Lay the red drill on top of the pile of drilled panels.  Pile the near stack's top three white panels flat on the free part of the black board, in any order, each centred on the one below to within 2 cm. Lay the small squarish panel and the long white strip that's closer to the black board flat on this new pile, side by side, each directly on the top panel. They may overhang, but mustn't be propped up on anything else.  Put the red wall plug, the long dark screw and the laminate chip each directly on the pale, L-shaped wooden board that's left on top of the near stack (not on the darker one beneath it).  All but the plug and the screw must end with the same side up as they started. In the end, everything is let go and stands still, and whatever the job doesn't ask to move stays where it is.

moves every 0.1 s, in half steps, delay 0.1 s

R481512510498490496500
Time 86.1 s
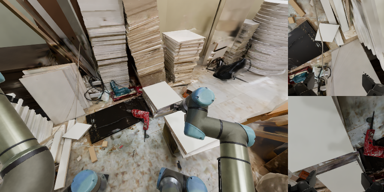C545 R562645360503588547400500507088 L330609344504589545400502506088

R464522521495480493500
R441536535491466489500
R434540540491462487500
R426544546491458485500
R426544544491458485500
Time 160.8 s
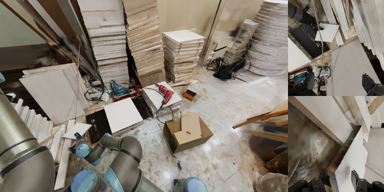C545 R361738357445559559460419543053 L330609344504589545400502506088

R480506522
R489486515508502505500
R495464508513502511500
R500444504520500518500
R496440504522498522500
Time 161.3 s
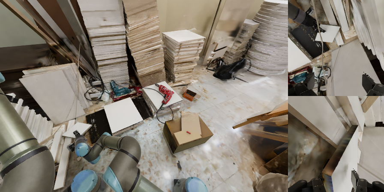C545 R358735361442553562464415539053 L330609344504589545400502506088

R496452504519500518500
R498470502511500511500
R500486502506500505460
R500494500502500502460
R500502500500500500460
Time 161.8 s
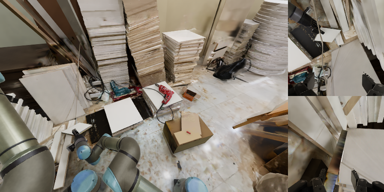C545 R357726361437540567473408529046 L330609344504589545400502506088

R500502500500500498462
R500498500500500500476
R500500500500500500481
R502478502502500502481
R504454502506500505481
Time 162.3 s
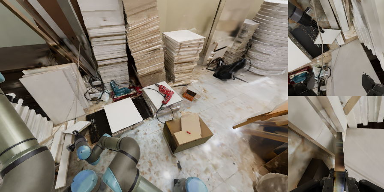C545 R357726361437540567473408529019 L330609344504589545400502506088

R506440503505500507490
R506440503505500507490
R504462502
R502478502
R500492502
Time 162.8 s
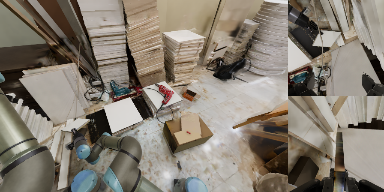C545 R358717361436536568476407526019 L330609344504589545400502506088

R500494502
R500496502
R500496500
hold
hold
hold
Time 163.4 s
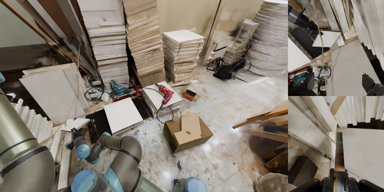C545 R358716361436535568476406526019 L330609344504589545400502506088

hold
R516482505
R531464513
R569448518502504500490
R593446516504506500490
R632464504506512503490
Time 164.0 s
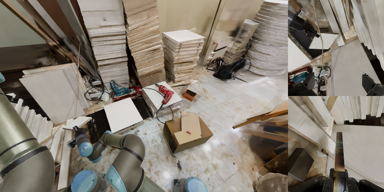C545 R366710363437535569476406526019 L330609344504589545400502506088

R649482495506516505490
R664500486506520505490
R662500488506520505490
R664502486508518505490
R664500486508518505490
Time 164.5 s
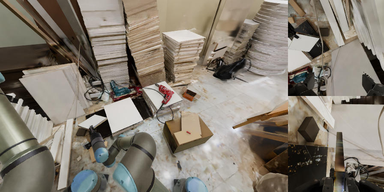C545 R400706362445529579483404524019 L330609344504589545400502506088

R656502488506518505490
R648504489506518505490
R615516496504512504490
R588524502504508502490
R562534507
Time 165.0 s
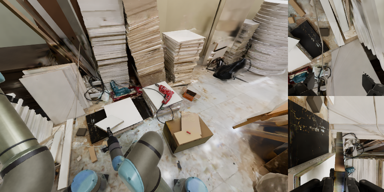C545 R433707359455523586489403521019 L330609344504589545400502506088

R555542509
R545544510
R539542512
R521542508496500498490
R507542507492500495490
